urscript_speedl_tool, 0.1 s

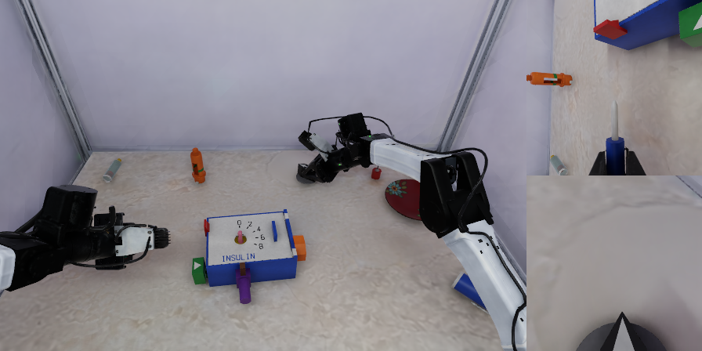R 130 630 774, -64 65 40, 53 0 85, 38. L -250 548 463, 41 63 67, 7 70 -71, 12. Camera 665, 0 64 77, 100 0 0

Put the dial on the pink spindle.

speedl(in_tool([0.001, 0.003, -0.005, 0.00, 0.00, 0.00]), a=5) # right
rq_move(153) # right
speedl(in_tool([0.000, 0.000, 0.000, 0.00, 0.00, 0.00]), a=5) # left
rq_move(238) # left
